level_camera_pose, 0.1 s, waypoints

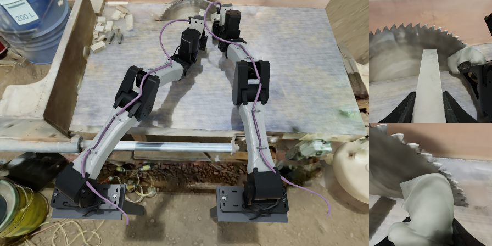R 161 698 811, -12 36 92, 99 0 13, 33. L 59 656 733, 23 10 97, 97 3 -23, 23. Camera 726, 0 91 41, 100 0 0
R540674453488536592599500513033 L515664433523510597597503477023

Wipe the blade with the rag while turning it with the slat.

R540674453488536592599500513000 L506657431518506598598501482000
